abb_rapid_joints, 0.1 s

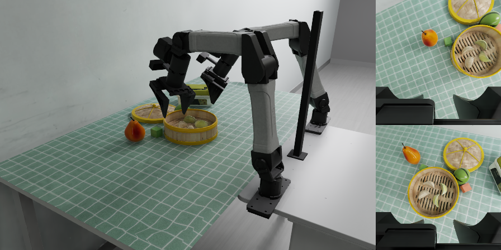R joints 45 115 108 -54 11 25, 340 12 148, 47 20 -86, 30 -95 -6, 74. L joints -7 100 96 -66 2 16, 359 269 171, 35 -7 -94, -38 -92 -7, 74. Camera -237 1135 594, 49 -77 -41, -85 -53 0
T_ROB_R: MoveAbsJ [44.5,114.7,108.0,-54.4,10.7,25.3], vmax, fine, tool0;
T_ROB_R: g_MoveTo 74.0;
T_ROB_L: MoveAbsJ [-6.7,100.0,96.4,-65.7,1.9,16.1], vmax, fine, tool0;
T_ROB_L: g_MoveTo 74.0;

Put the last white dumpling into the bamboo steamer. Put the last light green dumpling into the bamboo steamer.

T_ROB_R: MoveAbsJ [44.4,115.3,108.0,-53.8,10.6,25.7], vmax, fine, tool0;
T_ROB_R: g_MoveTo 73.6;
T_ROB_L: g_MoveTo 73.6;
